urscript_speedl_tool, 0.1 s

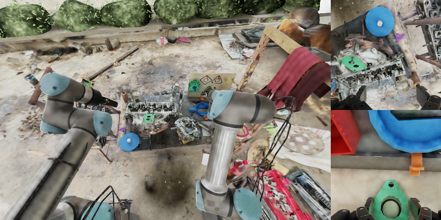R 344 829 865, 8 61 79, -100 3 7, 65. L -301 548 500, 18 85 50, -94 0 34, 82. Camera 924, -1 77 63, 100 2 0

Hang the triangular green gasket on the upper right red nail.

speedl(in_tool([0.010, 0.000, -0.016, 0.00, 0.00, 0.00]), a=5) # right
rq_move(64) # right
speedl(in_tool([0.000, 0.000, 0.000, 0.00, 0.00, 0.00]), a=5) # left
rq_move(17) # left
